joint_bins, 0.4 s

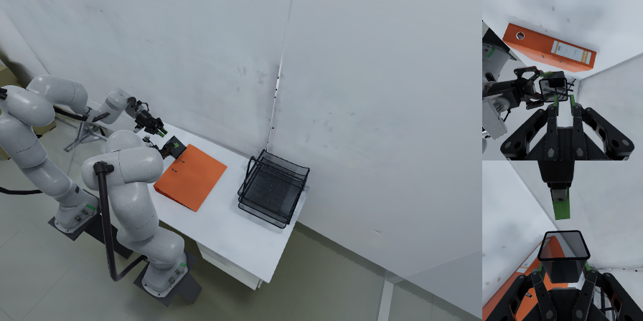R joints 9 7 38 -142 -108 129 82, 480 6 174, 89 -9 -46, 36 -50 79, 77. L joints -7 9 6 -128 -68 114 -67, 518 99 214, -1 -84 -55, 94 18 -28, 28. Camera -92 -736 1238, 52 28 -81, 48 -88 0

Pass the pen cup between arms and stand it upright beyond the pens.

128 128 128 128 128 128 128 109 127 127 129 127 128 129 127 84
